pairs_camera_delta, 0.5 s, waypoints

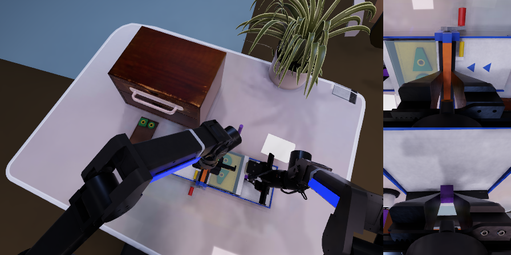R 204 177 743, -60 12 79, -33 86 -38, 20. L 52 135 711, 2 39 92, -94 -30 15, 13. Camera 803, -2 -39 -92

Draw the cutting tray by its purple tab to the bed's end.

R: position x=+48 y=+14 z=-4 rotation rx=+0.7 ry=+0.3 rz=-0.3 grip=-20 | L: position x=-15 y=+16 z=+17 rotation rx=-1.6 ry=-2.5 rz=+1.2 grip=-13
